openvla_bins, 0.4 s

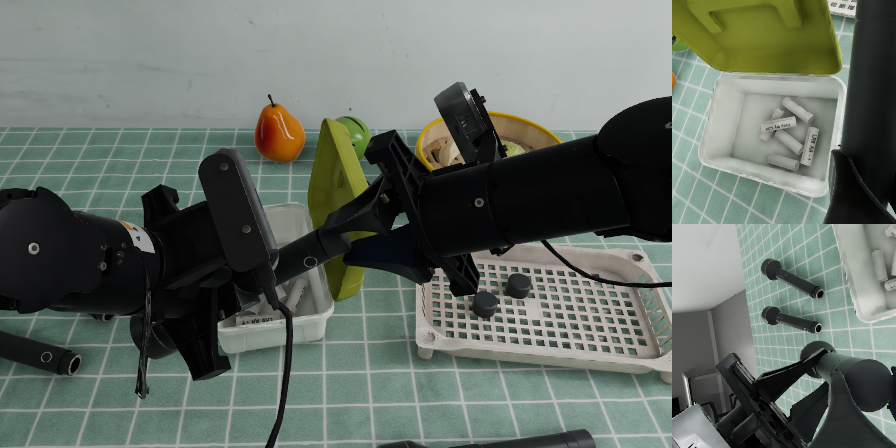R 9 10 447, -80 19 56, 51 71 49, 27. L -81 52 472, 39 18 90, 36 87 -33, 20. Camera 522, 2 -74 -67

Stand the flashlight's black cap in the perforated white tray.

143 120 123 128 128 128 0 128 128 128 128 128 129 0
